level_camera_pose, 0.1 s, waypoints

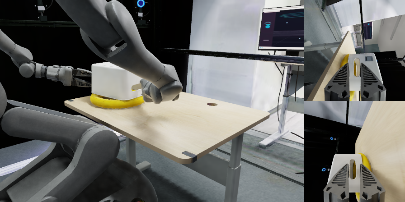R -39 262 1093, -25 19 95, 15 98 -15, 46. L -310 265 1289, 98 20 10, 21 -97 -10, 46. Camera 353, 0 28 96, 100 0 0
R490565523475519595515598485046 L423566572598520510521403490046

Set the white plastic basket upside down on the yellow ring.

R493560513475524594516597480045 L412561571596525510526404491046
